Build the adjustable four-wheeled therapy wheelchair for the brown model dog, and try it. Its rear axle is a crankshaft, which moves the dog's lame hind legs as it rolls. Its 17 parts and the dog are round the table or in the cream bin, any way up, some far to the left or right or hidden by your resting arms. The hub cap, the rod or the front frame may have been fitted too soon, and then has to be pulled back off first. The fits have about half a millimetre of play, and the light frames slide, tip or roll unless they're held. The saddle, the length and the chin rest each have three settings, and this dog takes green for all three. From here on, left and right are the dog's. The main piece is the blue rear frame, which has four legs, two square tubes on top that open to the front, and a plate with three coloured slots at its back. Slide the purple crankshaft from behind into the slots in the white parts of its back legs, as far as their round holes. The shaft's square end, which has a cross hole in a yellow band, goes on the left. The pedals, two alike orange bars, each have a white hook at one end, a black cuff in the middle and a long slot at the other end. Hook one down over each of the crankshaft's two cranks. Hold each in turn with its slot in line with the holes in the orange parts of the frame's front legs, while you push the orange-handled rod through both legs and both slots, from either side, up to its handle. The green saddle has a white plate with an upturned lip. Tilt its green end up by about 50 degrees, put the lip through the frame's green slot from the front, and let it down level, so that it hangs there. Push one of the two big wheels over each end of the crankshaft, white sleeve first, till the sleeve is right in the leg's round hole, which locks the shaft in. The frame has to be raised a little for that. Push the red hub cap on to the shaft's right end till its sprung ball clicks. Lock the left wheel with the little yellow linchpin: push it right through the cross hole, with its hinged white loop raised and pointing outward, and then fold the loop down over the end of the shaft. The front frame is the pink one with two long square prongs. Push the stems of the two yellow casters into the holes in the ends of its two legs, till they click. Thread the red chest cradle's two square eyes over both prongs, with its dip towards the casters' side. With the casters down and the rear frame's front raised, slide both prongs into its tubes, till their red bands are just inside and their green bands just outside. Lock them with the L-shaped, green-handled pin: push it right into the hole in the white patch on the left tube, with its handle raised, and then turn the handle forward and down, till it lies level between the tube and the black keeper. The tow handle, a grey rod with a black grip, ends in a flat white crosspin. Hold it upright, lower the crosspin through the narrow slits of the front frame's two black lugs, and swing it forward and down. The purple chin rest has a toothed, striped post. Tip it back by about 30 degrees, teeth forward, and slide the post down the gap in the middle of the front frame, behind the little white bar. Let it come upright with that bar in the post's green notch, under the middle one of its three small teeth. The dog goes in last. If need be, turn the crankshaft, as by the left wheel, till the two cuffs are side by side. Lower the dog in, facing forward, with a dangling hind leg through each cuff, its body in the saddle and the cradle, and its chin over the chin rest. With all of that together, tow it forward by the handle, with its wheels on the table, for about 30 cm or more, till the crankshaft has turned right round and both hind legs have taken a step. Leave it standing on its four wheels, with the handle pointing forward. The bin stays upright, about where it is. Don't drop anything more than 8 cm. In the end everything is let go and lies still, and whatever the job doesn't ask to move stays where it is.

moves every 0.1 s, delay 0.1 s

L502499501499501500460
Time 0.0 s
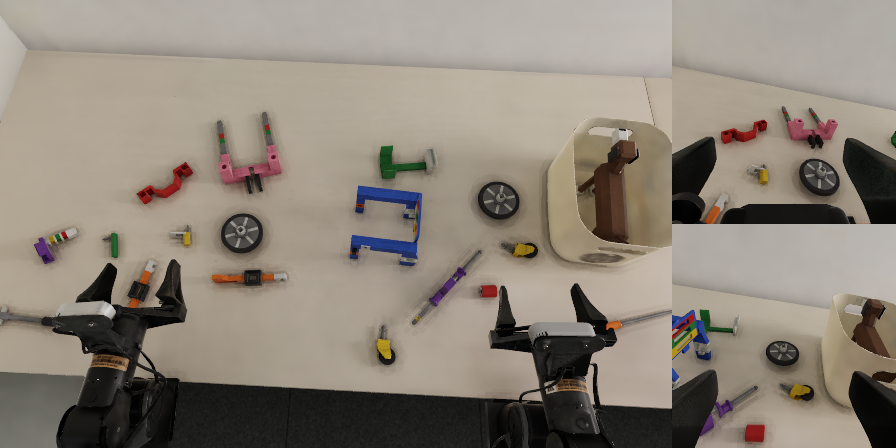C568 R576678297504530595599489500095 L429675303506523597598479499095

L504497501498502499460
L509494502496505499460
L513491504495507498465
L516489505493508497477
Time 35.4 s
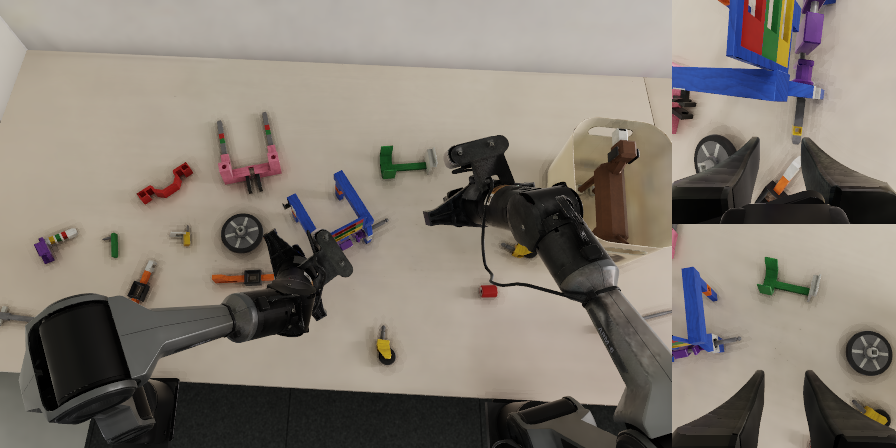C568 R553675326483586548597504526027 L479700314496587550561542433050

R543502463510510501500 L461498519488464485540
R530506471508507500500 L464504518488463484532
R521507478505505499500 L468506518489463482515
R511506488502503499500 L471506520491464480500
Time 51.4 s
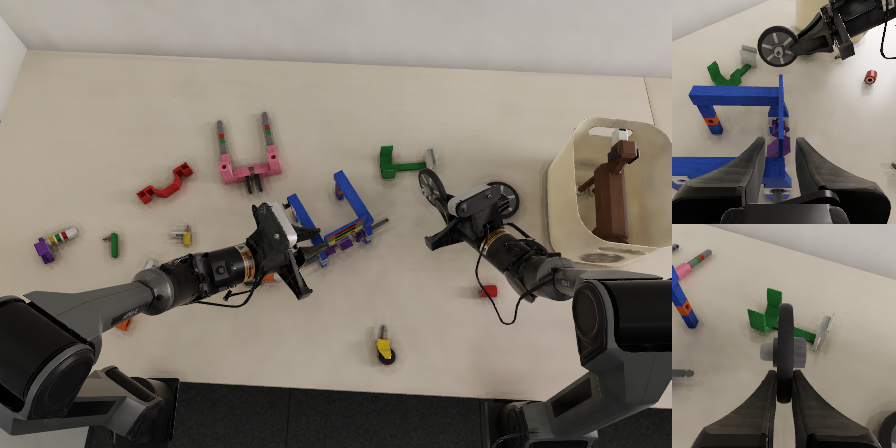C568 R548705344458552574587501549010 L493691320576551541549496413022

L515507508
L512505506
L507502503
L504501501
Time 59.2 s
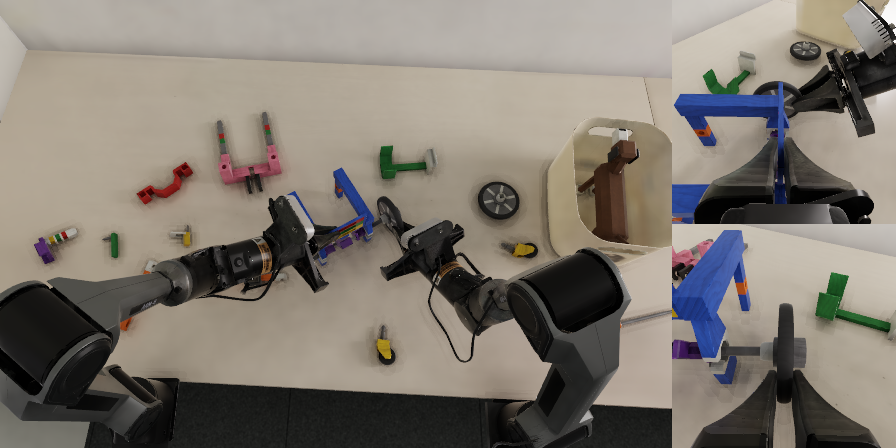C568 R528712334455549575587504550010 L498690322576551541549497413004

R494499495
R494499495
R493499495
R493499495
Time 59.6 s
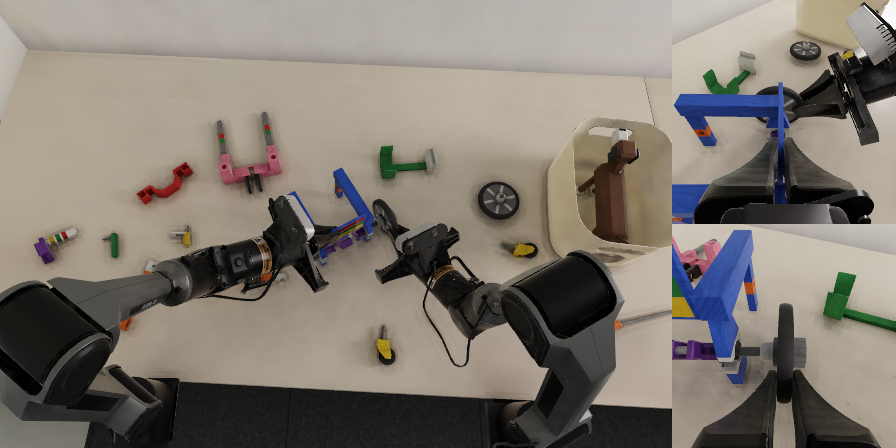C568 R526712332455549575587504550010 L498690322576551541549497413004

R493499495
R494499495
R493498495
R493498496
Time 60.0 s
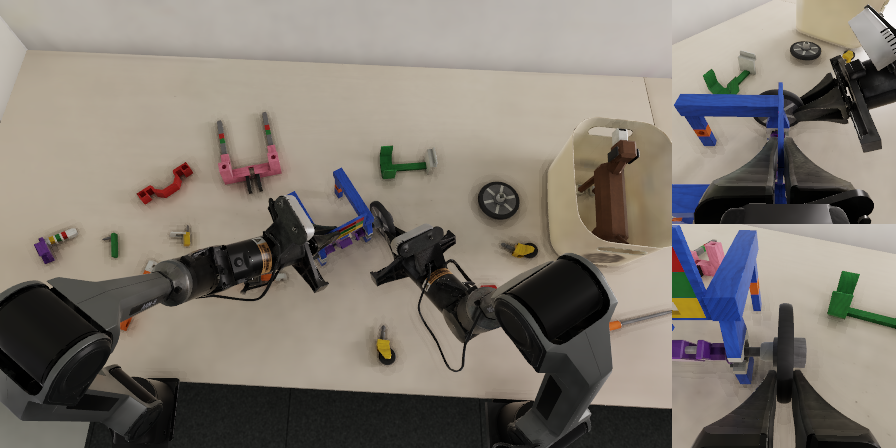C568 R525712331457549575588504548010 L498690322576551541549497413004

R492498495
R490498495
R489498494
R488498494
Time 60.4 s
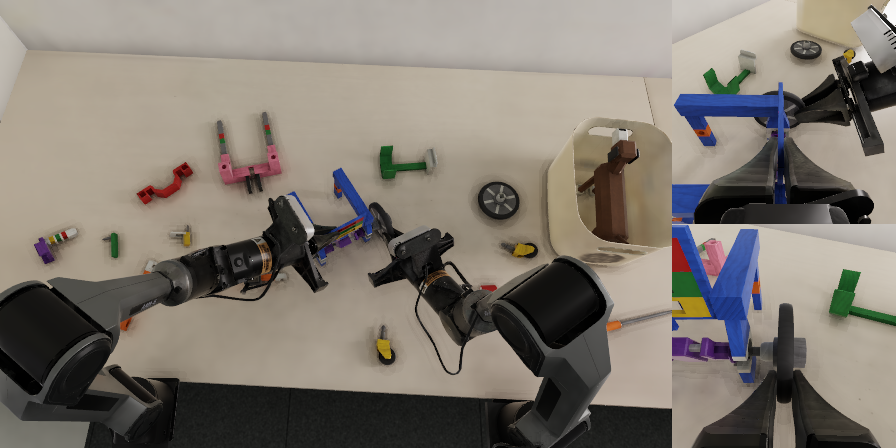C568 R523713330456550575587504549010 L498690322576551541549497413004

R492498496
R493498497
R493498497
R493499497
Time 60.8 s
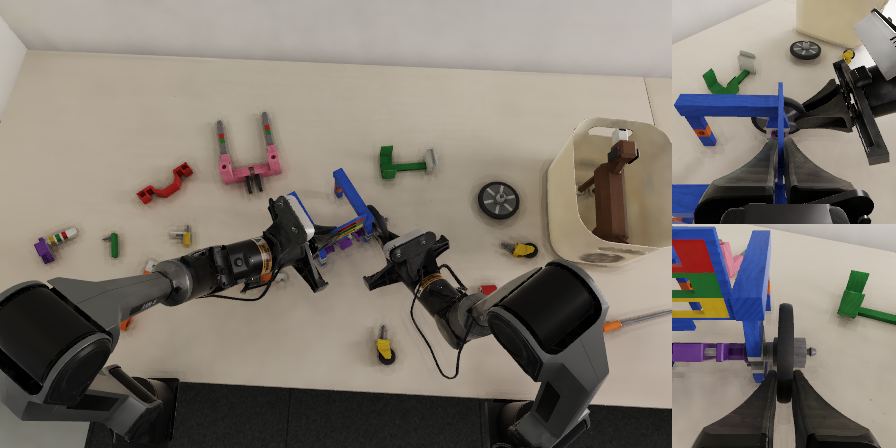C568 R522712329457550576588504547010 L498690322576551541549497413004

R493499497
R493499497
R493498497
R493499497500497500491
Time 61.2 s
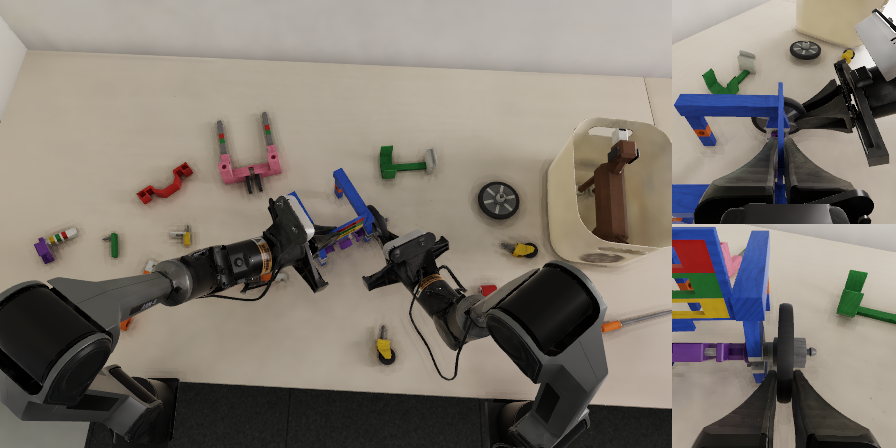C568 R522712329458549576588504547010 L498690322576551541549497413004

R493499498500497500491
R494499498500497500491
R494499498
R495499498
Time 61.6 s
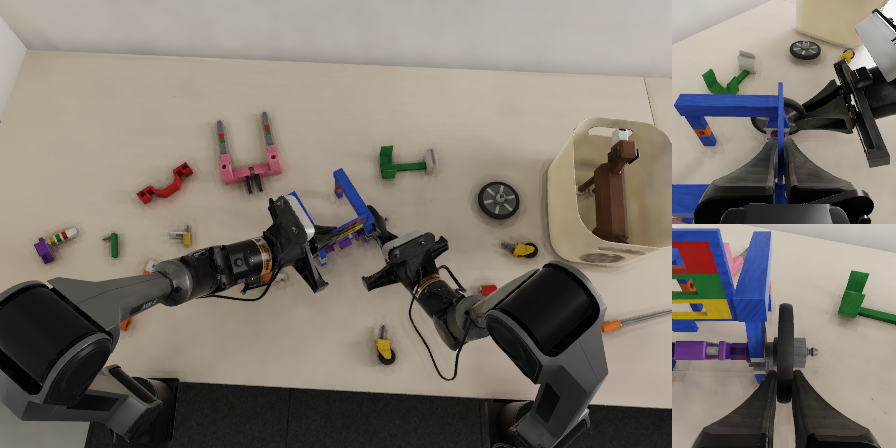C568 R521712329456549575587504548010 L498690322576551541549497413004

hold
hold
hold
R499500500500500500514
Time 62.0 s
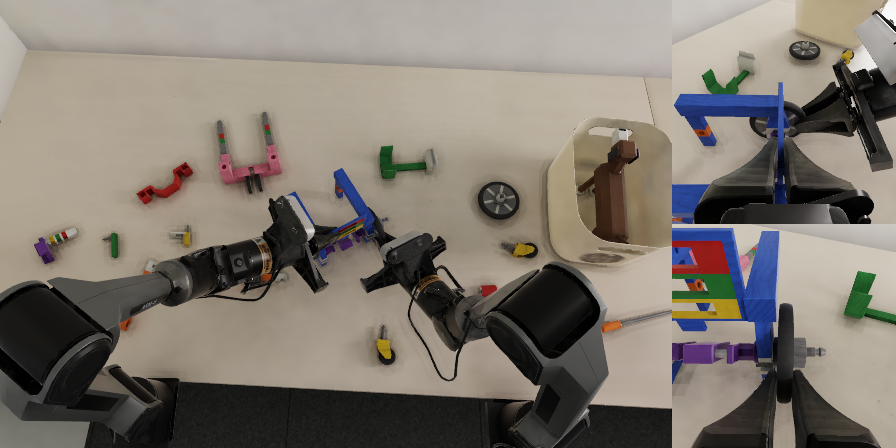C568 R521712329456550575587504549010 L498690322576551541549497413004

R500500500500500500514
R500500500500500500511
R502500502
R503499503
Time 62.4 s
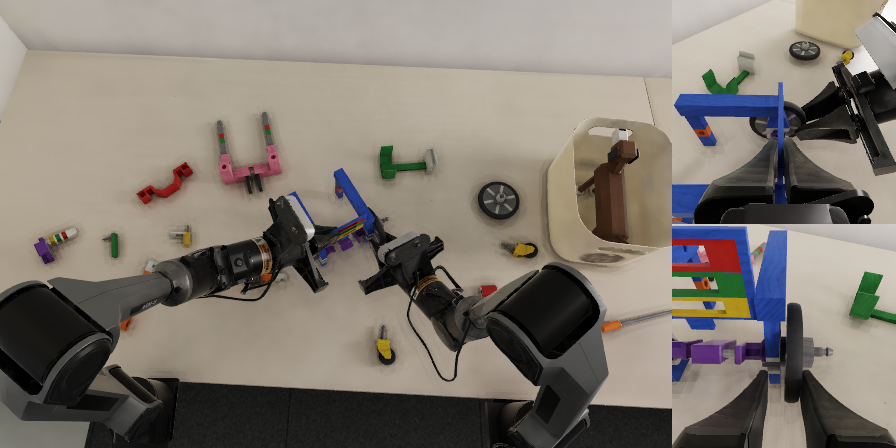C568 R519712328455550574586504550022 L498690322576551541549497413004

R503500502
R503500502
R502500501
hold
hold
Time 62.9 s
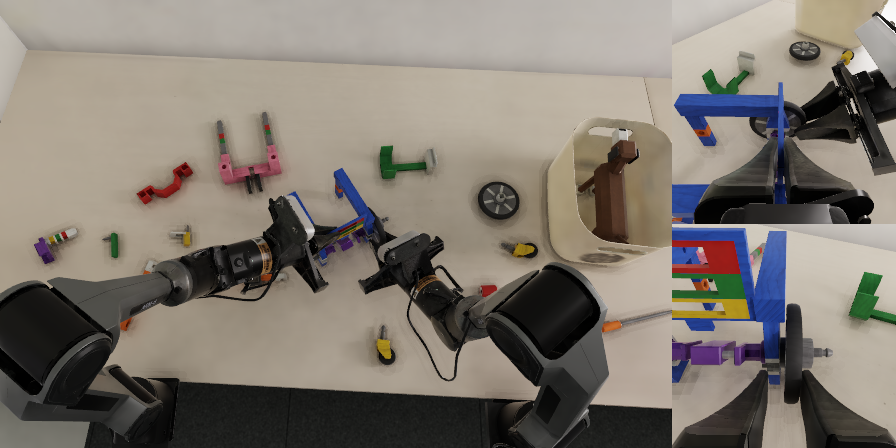C568 R520712328455550574587504550022 L498690322576551541549497413004

hold
hold
hold
L499503500500500499496
L498505499500500497496
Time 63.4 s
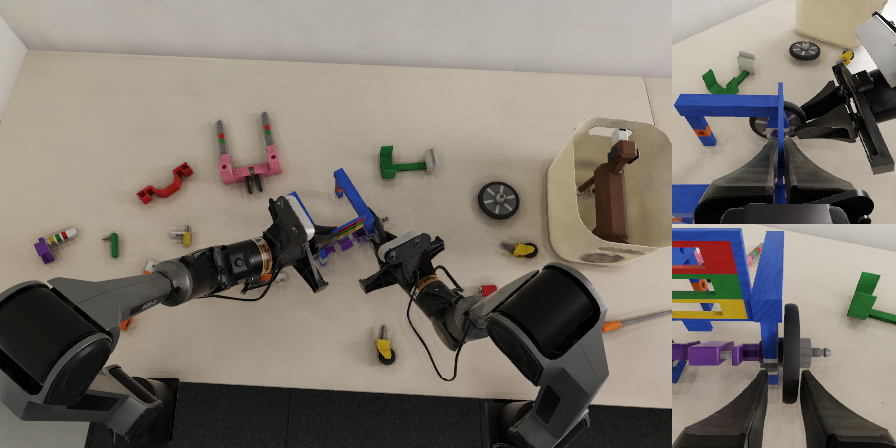C568 R520712328455550574587504550022 L498690322576550541549497413004

L497508499500500496496
L495511498500500496496
L495510497500500497496
L496509497
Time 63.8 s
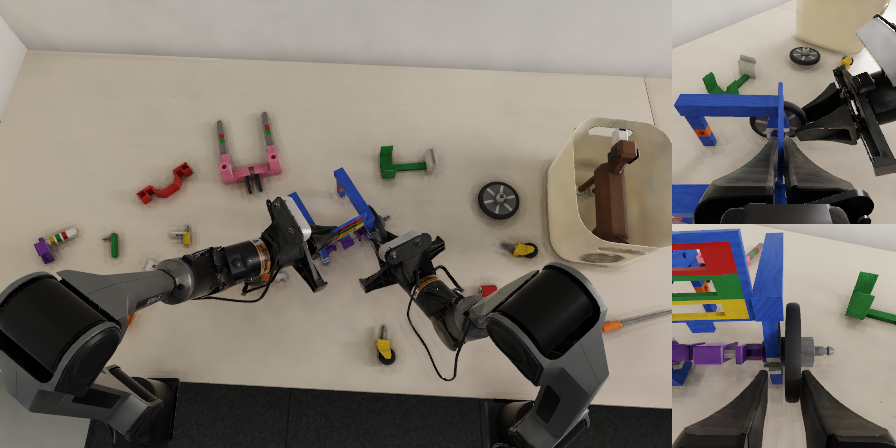C568 R520712329456550575587504549022 L498692322578546542549495413004

L496509497
L497509497
L497509497
L497509496
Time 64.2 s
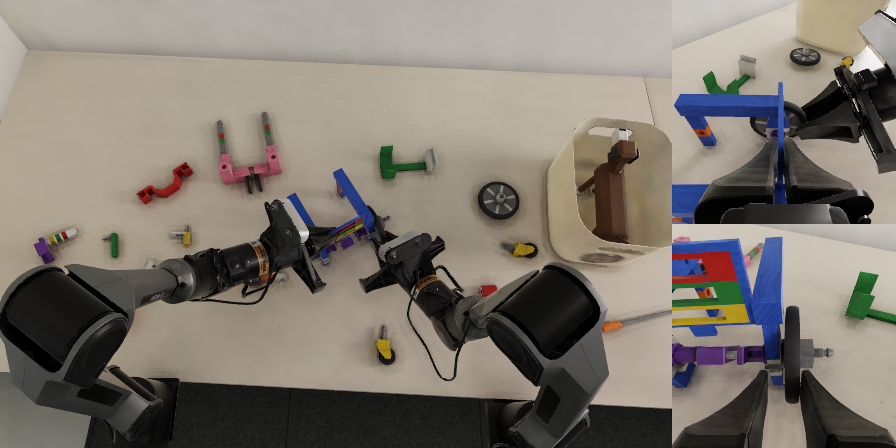C568 R520712329456550575587504549022 L498693322579545542549495413004

L497509496
L497508496
L500500500500500500496
hold
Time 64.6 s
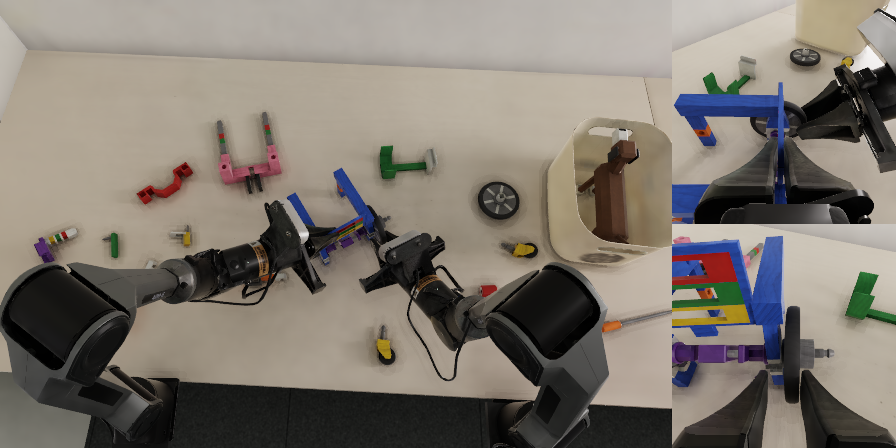C568 R520712329456550575587504549022 L498693322579545542549496413004

hold
hold
L500501500500500500514
L500501500500500500509
L500501500500500500506
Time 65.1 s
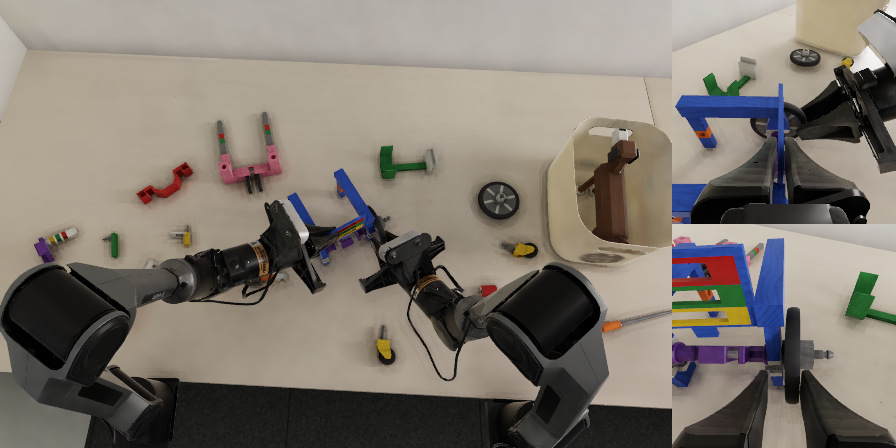C568 R520712329456550575587504549022 L498692323579543543549496413014

L498504498
L498505498
L498504498
L498504498
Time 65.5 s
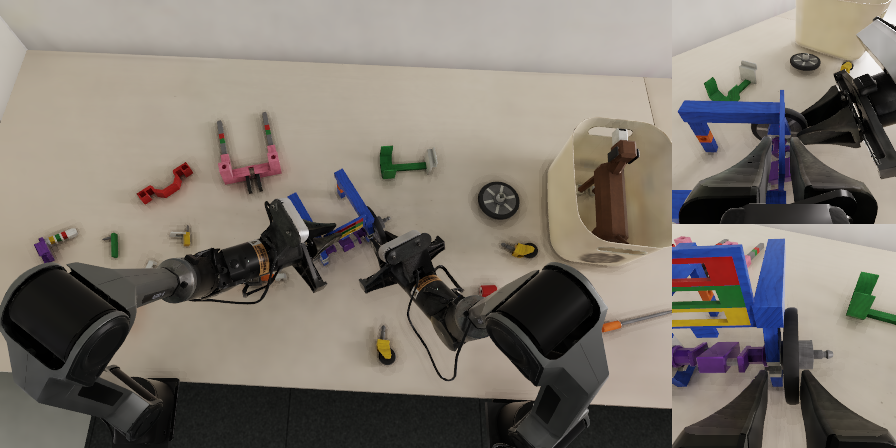C568 R520712329455550575587504549022 L498692323580543543549496413013

L498504498
L498504498
L498504498
L498503499
L499502499
L499502500
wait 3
R501499498 L498500499
R502498497 L496499498
R505495492 L492496495
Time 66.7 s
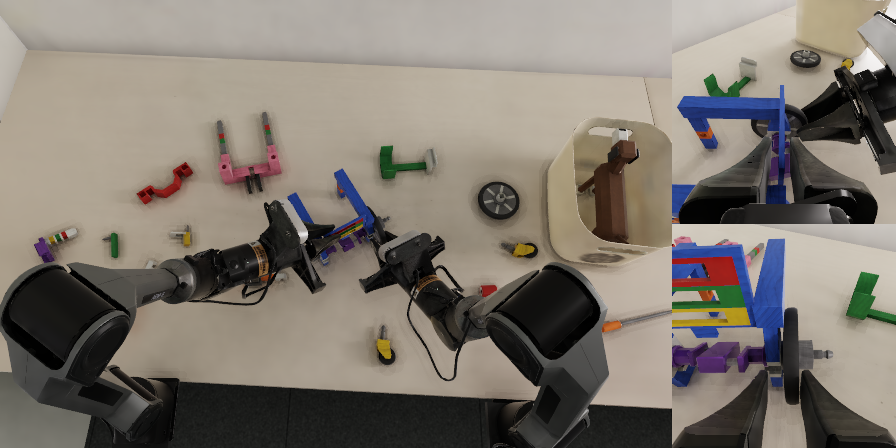C568 R520712328455550575587504549022 L497693322579544543549496413013

R507493489 L489492493
R512490487500499497500 L487487491
R517488488500499493500 L487484491502500499500
R525493495499497482528 L485477491504499497500
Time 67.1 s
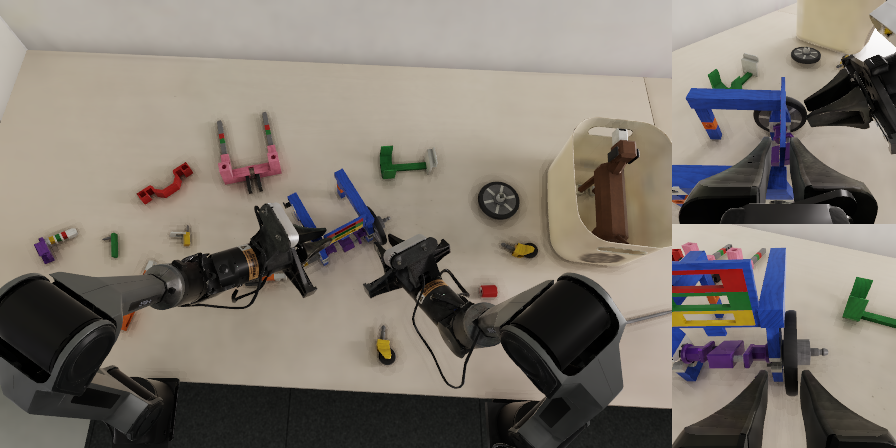C568 R522707325455549575586502551022 L493691320579545543550496413013

R532500502497494472528 L483471492505498496500
R539512504492491465515 L474466505508492498500
R540519503489488462500 L465465517510486501500
R542521498486485463500 L455469530509479506500
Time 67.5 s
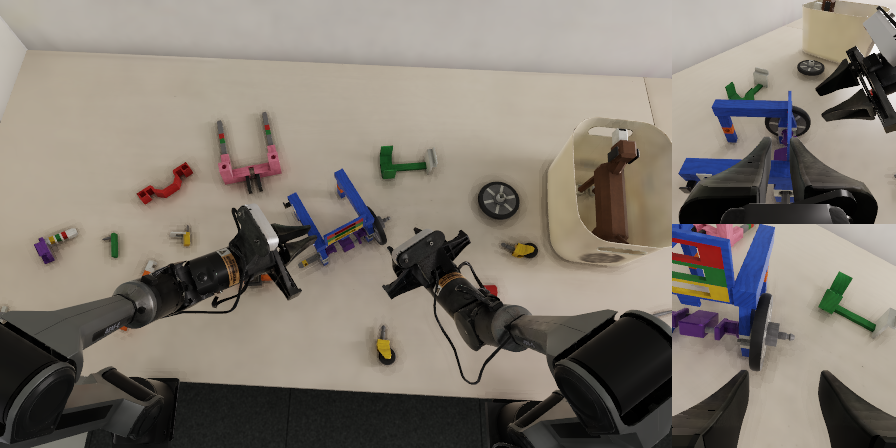C568 R535708326468566568578478558049 L485681321576540552556502417013

R543521494483483464500 L448474537507474508500
R545517488481480467500 L441476539503471509500
R546513484479478469500 L438474538502470509500
R548508477476476472500 L435472530499470508500
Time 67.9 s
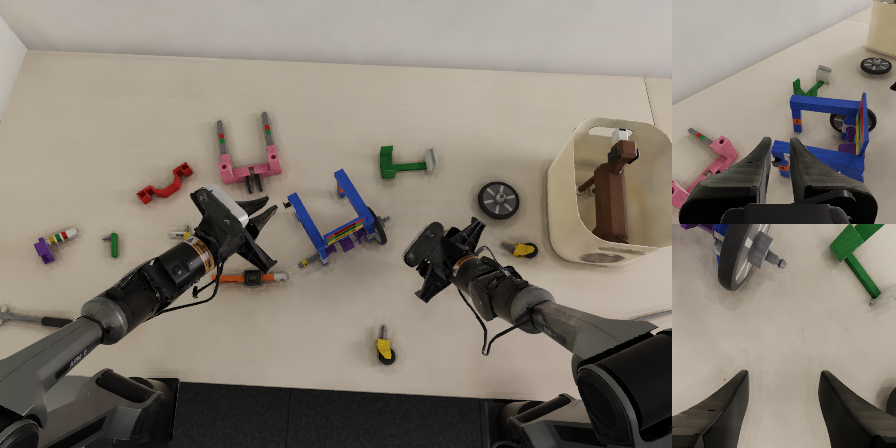C568 R550714323485586549553466577049 L467675332552544573577512438013

R547504472474474475500 L432472522497470507500
R545498465471474481500 L431473508493471505500
R544494461471474484500 L435475500492472503500
R530494471479481490500 L454480495492481500500
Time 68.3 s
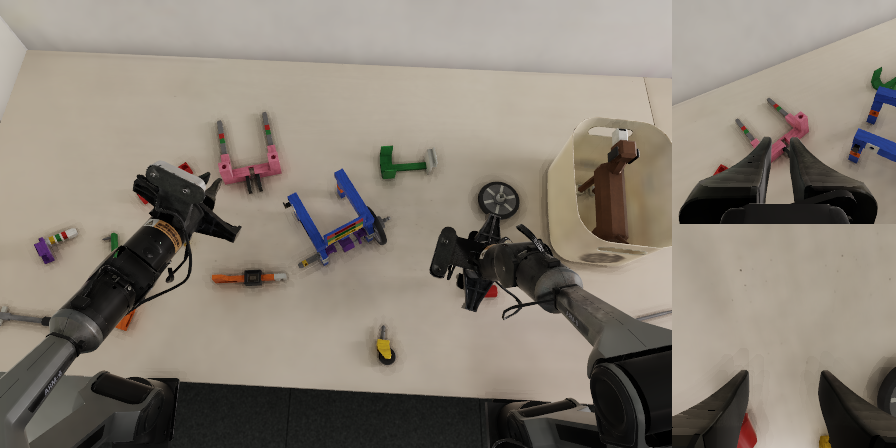C568 R565713313497598519522482596049 L446669336520553582593517466013

R524493473482484494500 L462481483488485496500
R523492474482486496500 L466479472485486494500
R517498481487489497500 L476479458482488490500
R510506485491493498500 L486482450480491489500
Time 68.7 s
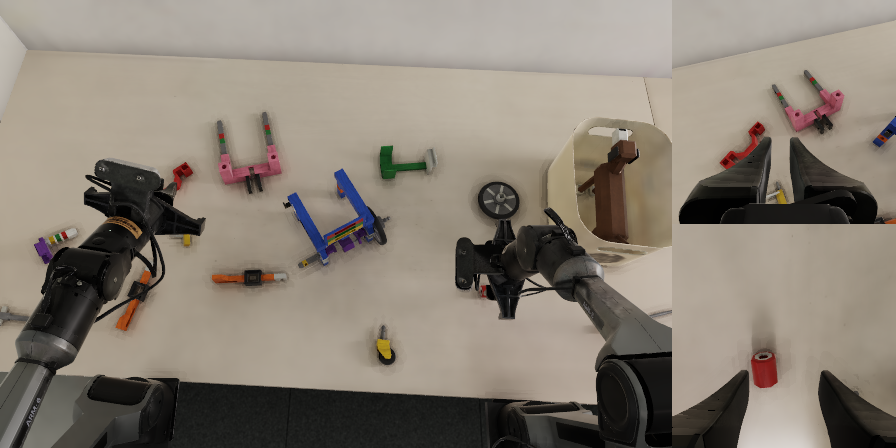C568 R573711306501600502504498600049 L433664328508566574598508482013

R504508492495497500500 L498503467483496491500
R502507495496500500500 L504522488487500494500
R501505495497500500500 L504525503493501497500
R501504496 L503523507496500499500
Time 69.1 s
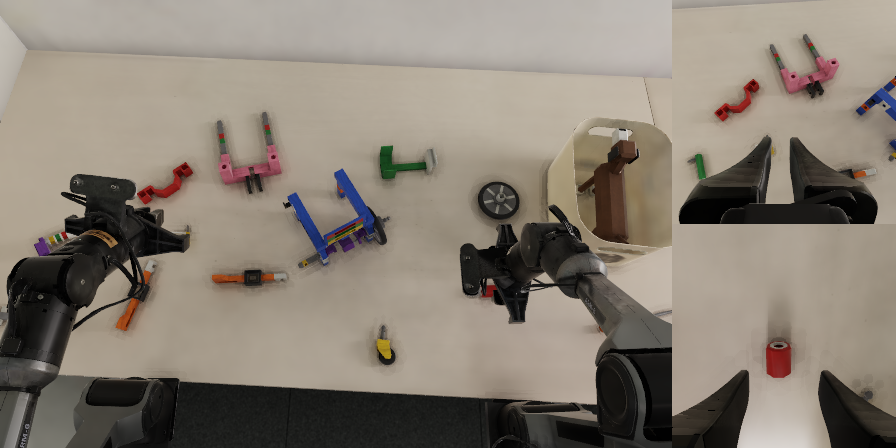C568 R574712305501600499501501600049 L433668319512578562599497484013

R500503496 L502512506
R500503496 L501503505
R500503496 L500499504
R500502497 L500497504
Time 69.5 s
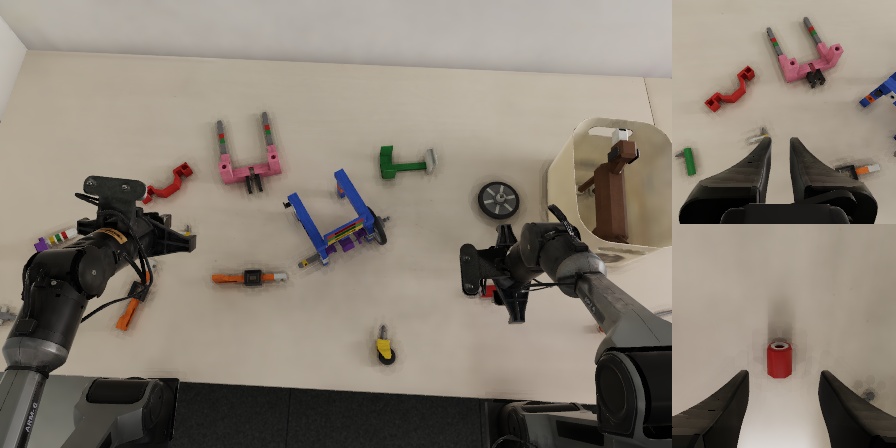C568 R574712305501600499501501600049 L433672320512579560599496485013

R500502497 L500498503
L500498503
L500498503
L500498502
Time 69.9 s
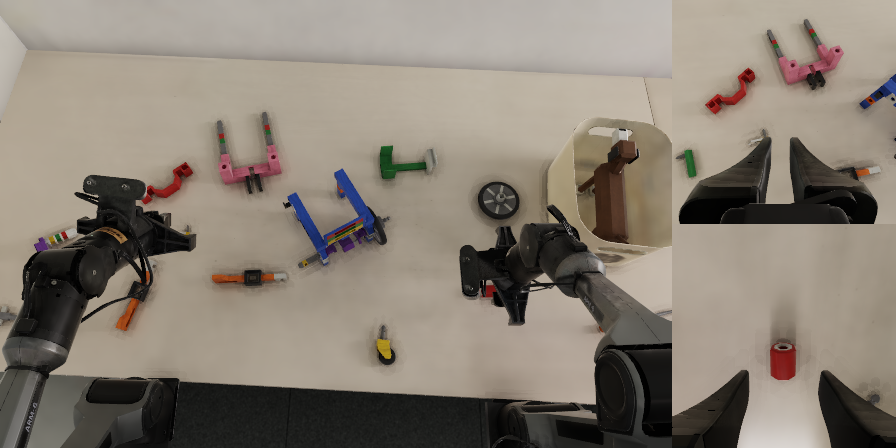C568 R574713304502600498501502600049 L433671321512579560599497485013

hold
hold
hold
R501503500500500500490
R501506500500500500490
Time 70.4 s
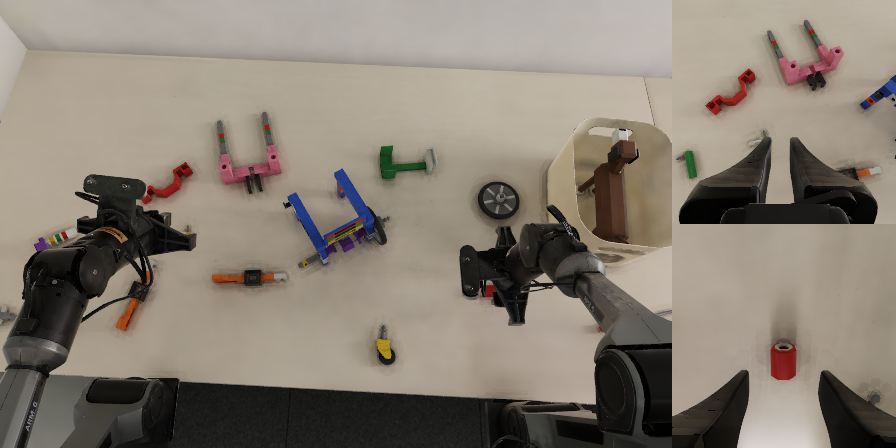C568 R574713304502600497501502600045 L433671321512579560599497485013

R501505500500500500495
R500506501
R500506502
R500507502
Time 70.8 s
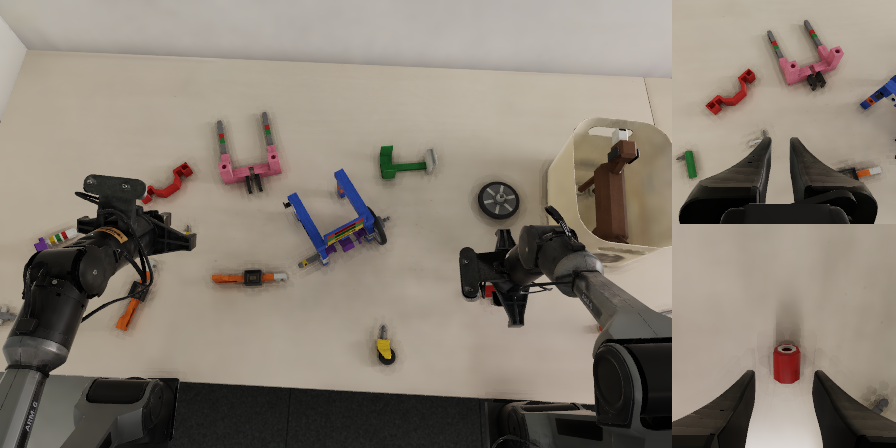C568 R574715304502600497502503600040 L433671321512579560599497485013

R500507502
R500508502501499499500
R500507502
R500507501
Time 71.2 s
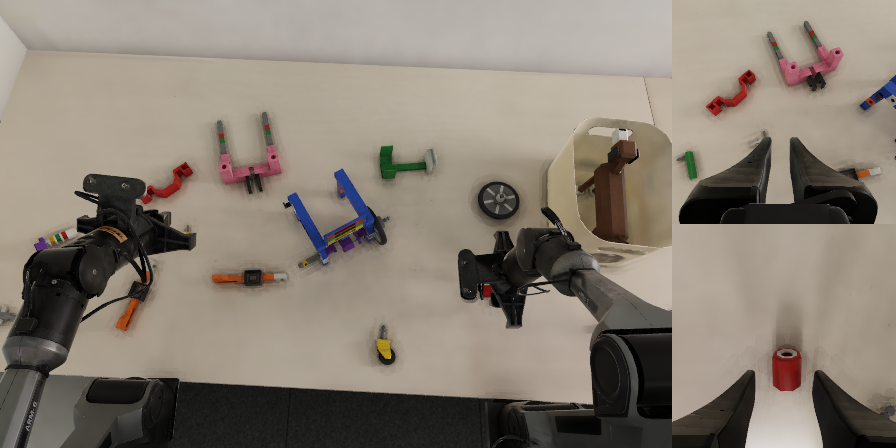C568 R574718304502600497502503600040 L433671321512579561599497485013

R500508501
R500507501
R500507502
R500507502
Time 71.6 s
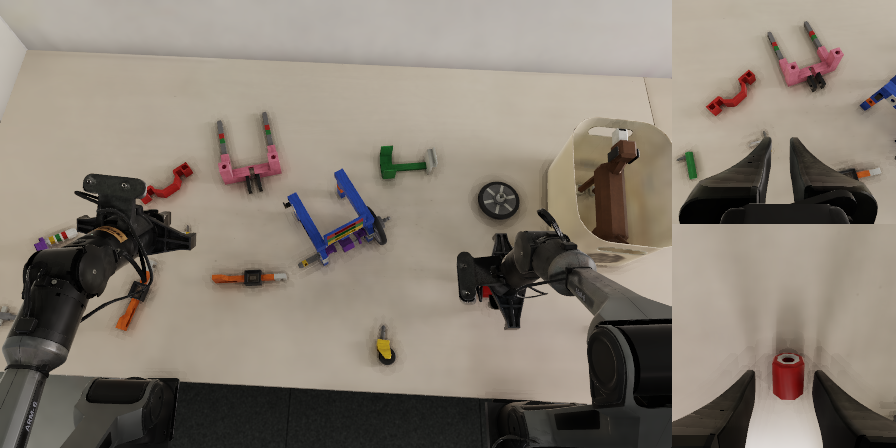C568 R574720304502600497502503600040 L433671321512579561599497485013

R500506502
R500505502501499499500
R500504501
R500503501
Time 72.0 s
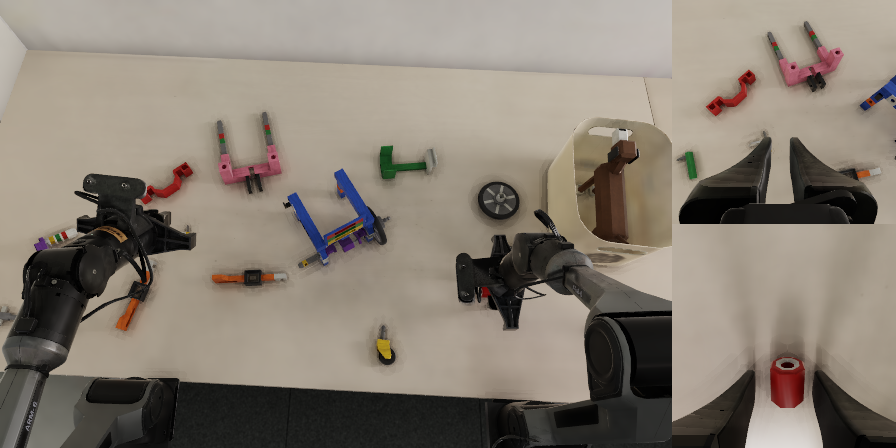C568 R574722304502600497502503600040 L433671321512579561599497485013

hold
hold
R500500500500500500500
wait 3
R500500500500500500460
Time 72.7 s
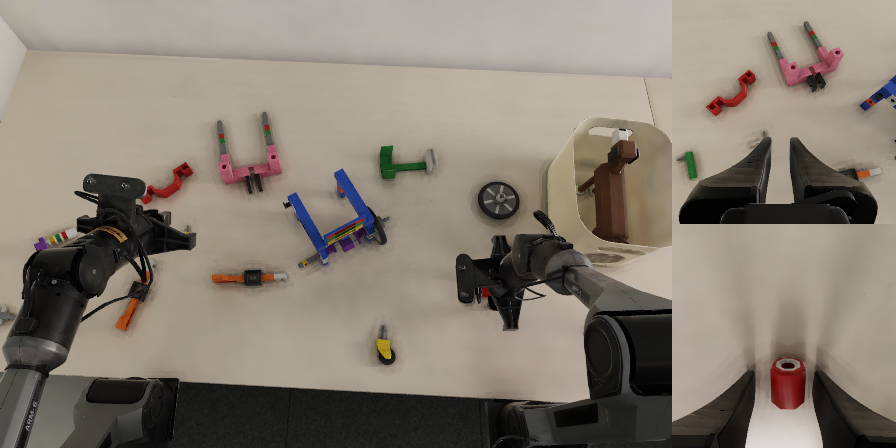C568 R575722304502600497502503600040 L433671321512579561599497485013

R500500500500500500460
R500500499499500500475
R500500498499500500479
R500500499499500500479
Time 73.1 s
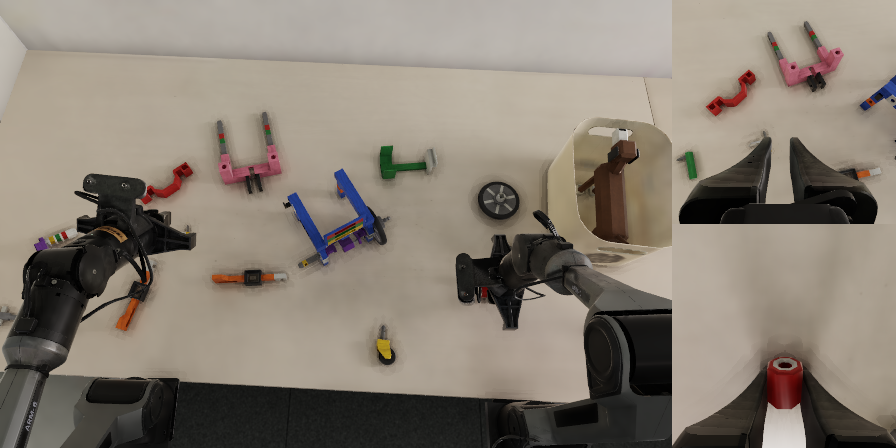C568 R575722304503600498502502600022 L433671321512579561599497485013

R500500499500500500479
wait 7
R500497499 L499506507502501503513
R500495499 L498512514504502506513
R500487499 L505523526508508510507
R500479501 L512534532511513514500
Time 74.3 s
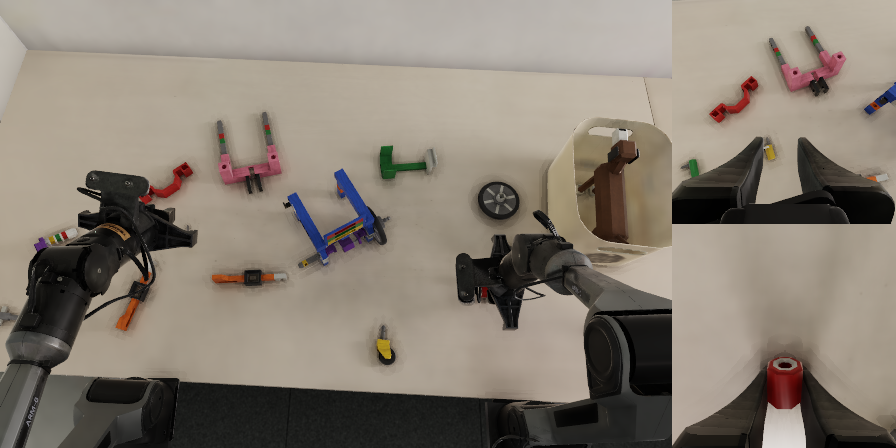C568 R575722304503600498502502600022 L433673325509576564598503482025

R506477516507498496490 L531540529513522512500
R511479533513497493490 L547541522513526510500
R510485530512497494490 L536525512510519506500
R505489521509498496490 L519511505506509502500
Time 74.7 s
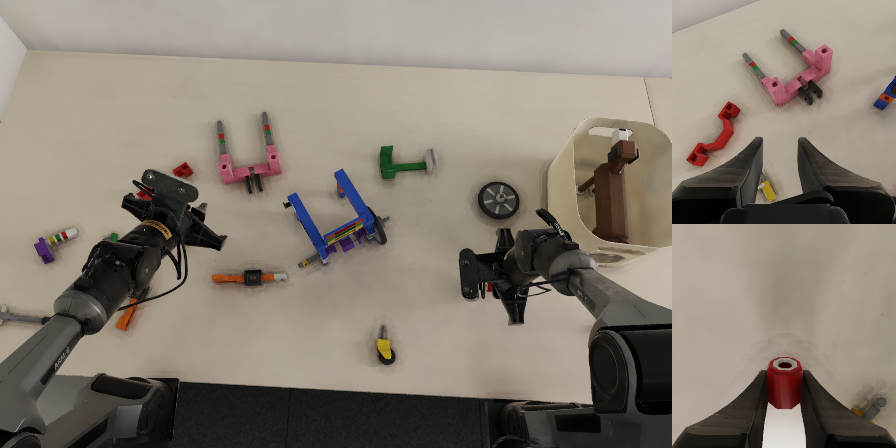C568 R577717308508600503500497600022 L444687334517570569589518459025

R501492513505499499490 L505503500502502500500
R499493509504500500490 L500502498
R499493508504500500490 L500503497
R499493508503500500490 L499503497
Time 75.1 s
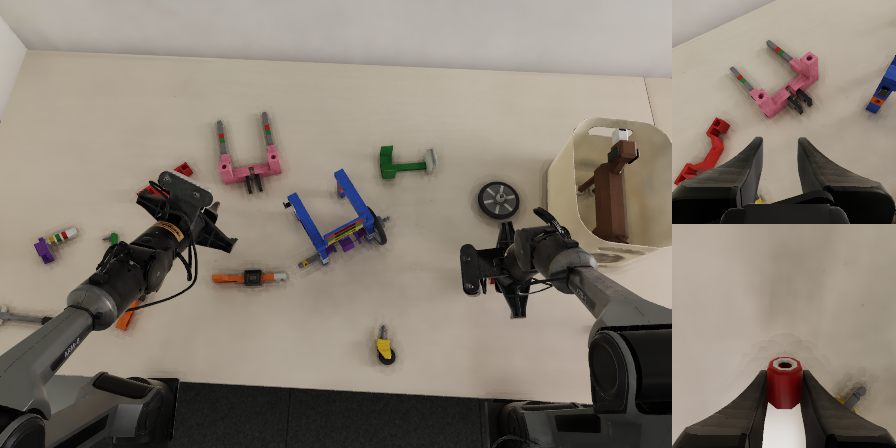C568 R578716310509599505499495600022 L445687334518569570589519458025

R499494507 L500503497
R499496505 L500502498
R500498501
hold
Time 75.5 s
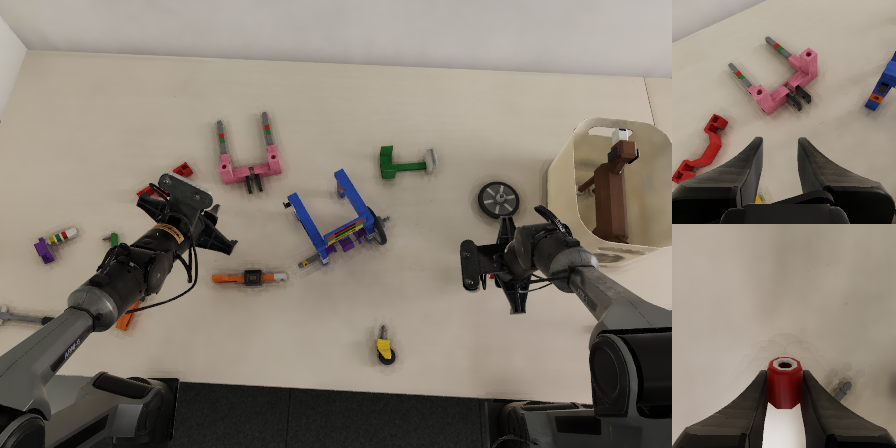C568 R578715312509599508499492600022 L445688334518569570589519458025

hold
R503497522510497496490 L519510496502509500500
R503498522510497496490 L521511495501512498500
R504495542518494494490 L538520491502521496500
R496492555523490495490 L549524481499527493500
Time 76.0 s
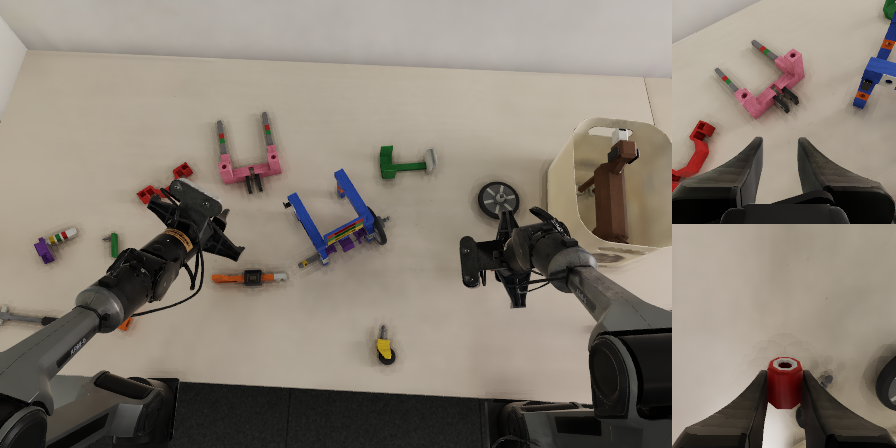C568 R579713318513597518495482598022 L451691333525568569585519450025

R488489568528486497490 L560528470497531491500
R472487568528482501490 L559526459494530489500
R460486563527480505490 L556524454493528488500
R447486551523477510490 L546519456492523488500
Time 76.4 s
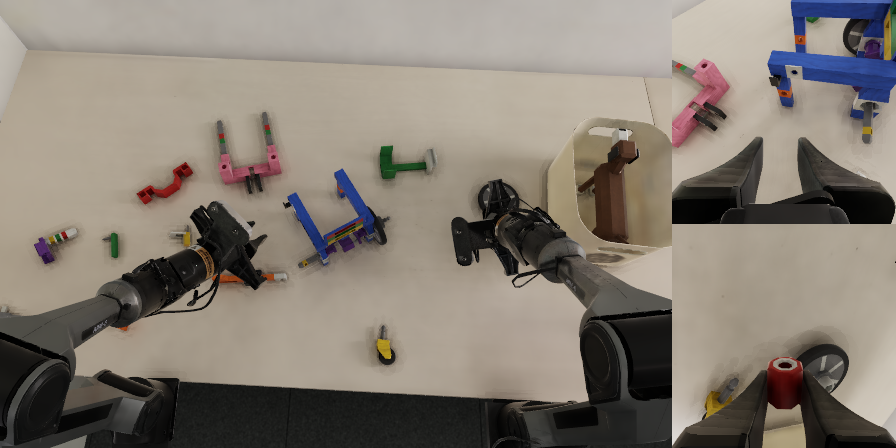C568 R573709341509587549478454586022 L468700322554566552564508424025

R438487541519475513490 L537515460492519490500
R438490527514475513490 L526512477494511494500
R441493516510477514490 L519511490497506497500
R454497507505482511490 L510508498
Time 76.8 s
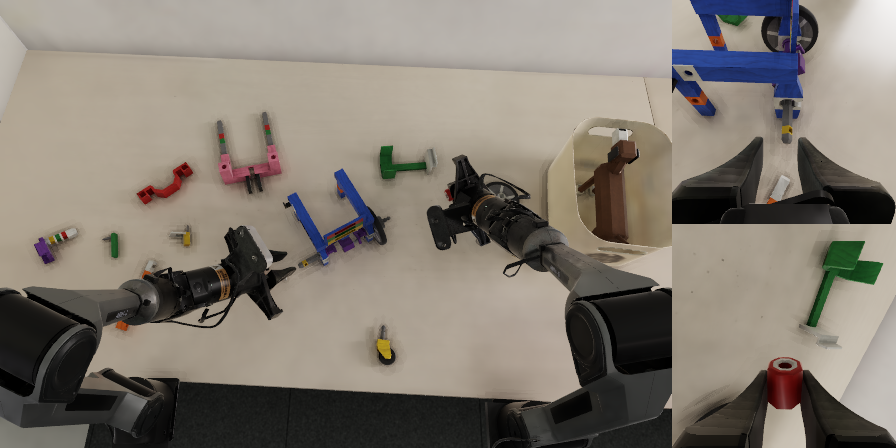C568 R554705353484576563464435568022 L478705312566565537551497414025

R465499502502487509490 L504503503
R480501500500493505490 L502499504
R489502499500496503490 L502499504
R495503499 L501499504
